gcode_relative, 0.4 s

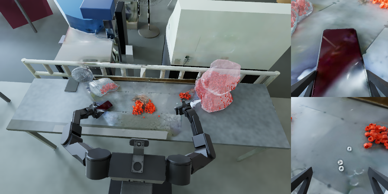R 576 -299 81, 68 33 -65, 43 -90 0, 92. L 528 396 26, 59 -59 -55, -71 -70 0, 79. Camera -156 -38 1316, 55 3 -84, 7 -100 1

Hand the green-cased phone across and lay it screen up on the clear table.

T1 G91 G1 X3.8 Y-5.4 Z-7.5 A0.0 B0.0 C0.0 S93.4
T2 G91 G1 X-0.5 Y-0.1 Z-11.5 A0.0 B0.0 C0.0 S67.8
